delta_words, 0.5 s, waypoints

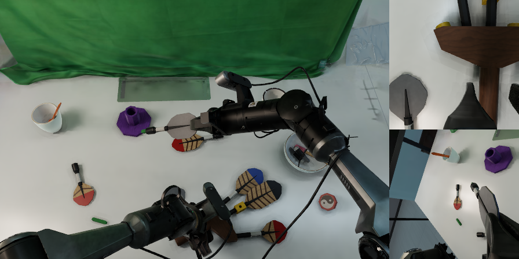R 14 585 363, -80 56 22, 60 72 35, 2. L 23 792 193, 23 96 13, 47 1 -88, 45. Camera 824, 1 86 51, 100 -2 0

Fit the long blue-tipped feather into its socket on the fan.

R right 0 tipaway 0 close 2 L right 8 down 13 away 5 tipright 1 open 1
